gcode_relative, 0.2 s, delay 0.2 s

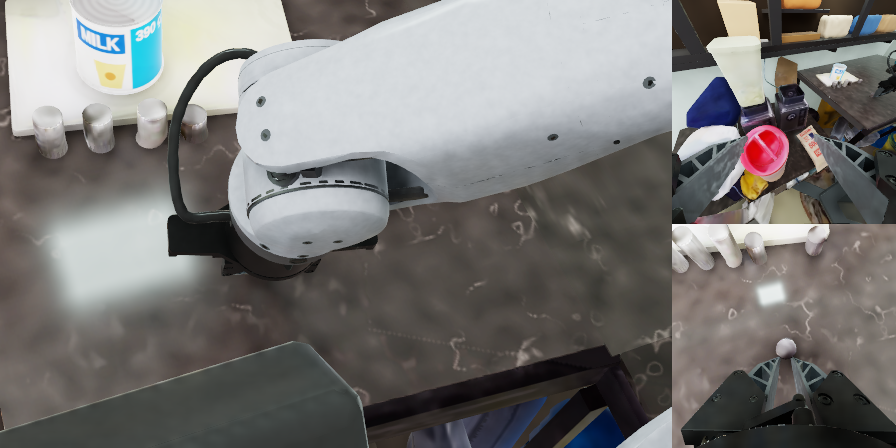R 364 -180 21, 27 -7 -96, -26 -97 -1, 13. L 255 393 204, 75 -33 -58, -40 -91 0, 83. Camera -3 6 692, 47 -32 -82, -38 -92 13

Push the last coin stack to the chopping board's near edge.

T1 G91 G1 X11.5 Y-3.2 Z0.0 A0.1 B0.0 C0.0 S11.9
